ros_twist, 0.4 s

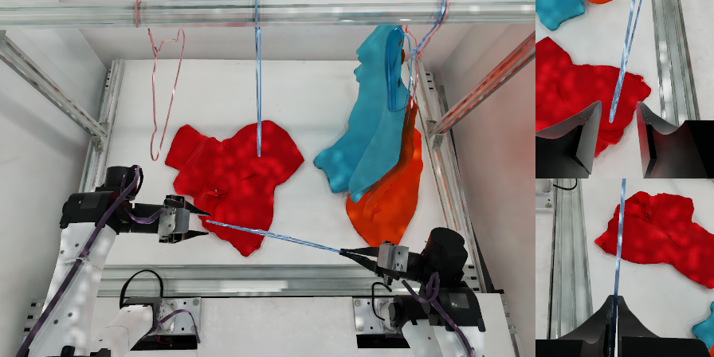R 141 -152 184, 23 96 -18, 96 -20 18, 4. L 202 169 224, 3 -92 -38, -99 2 -11, 36. Camera 58 37 900, 35 -2 -94, -1 -100 1

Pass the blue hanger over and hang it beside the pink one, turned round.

right_twist: {linear: {x: -0.001, y: 0.000, z: -0.002}, angular: {x: 0.00, y: 0.01, z: 0.00}}
right_gripper: {position: 0.000}
left_twist: {linear: {x: -0.001, y: -0.001, z: 0.000}, angular: {x: 0.00, y: -0.01, z: 0.00}}
left_gripper: {position: 0.036}
